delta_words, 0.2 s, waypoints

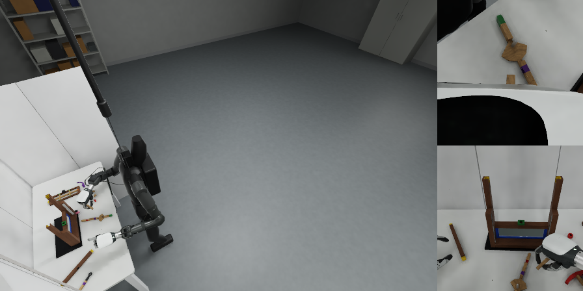R -1052 1609 860, 40 86 -31, -25 -23 -94, 11, tips -57 137 170, -52 171 165, -41 122 106, -58 127 97, -85 124 93. L -878 1523 579, -88 44 16, -44 -68 -59, 43, tips -5 120 187, -5 184 181, 5 124 115, 24 130 113, 45 130 116. Camera 1692, 0 72 70, 100 0 0

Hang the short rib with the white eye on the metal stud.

R right 11 down 5 away 3 tipnear 2 ccw 5 tipleft 7 close 11t500499500i500500500 L right 0 open 7t500500500i500500500
